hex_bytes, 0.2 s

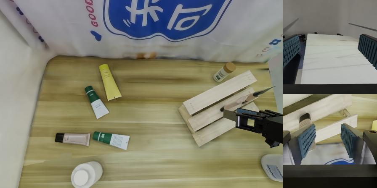R 296 468 106, -29 86 42, -96 -24 -17, 42. L -511 191 -187, -5 96 27, -11 -27 96, 84. Camera 665, 5 94 32, 100 -5 0

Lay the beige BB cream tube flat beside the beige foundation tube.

7926C776892F84860E7B2800800800800800800000
